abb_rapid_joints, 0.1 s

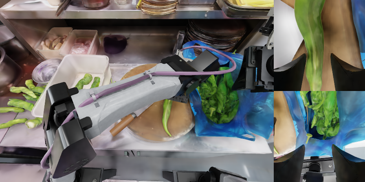R joints -13 76 93 -78 -4 -7, 254 -302 277, 48 -5 -87, -10 -100 0, 50. L joints -56 122 110 -53 -20 -37, 305 -134 129, 51 -14 -85, -25 -97 1, 46. Camera 53 -6 564, 53 4 -84, 3 -100 -2
T_ROB_R: MoveAbsJ [-13.3,75.8,93.1,-78.3,-3.7,-6.8], vmax, fine, tool0;
T_ROB_R: g_MoveTo 49.5;
T_ROB_L: MoveAbsJ [-55.8,121.6,110.3,-53.2,-20.4,-36.9], vmax, fine, tool0;
T_ROB_L: g_MoveTo 45.7;

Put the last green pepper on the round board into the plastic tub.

T_ROB_R: g_MoveTo 50.3;
T_ROB_L: MoveAbsJ [-55.1,122.0,108.6,-52.2,-19.1,-35.6], vmax, fine, tool0;
T_ROB_L: g_MoveTo 46.0;
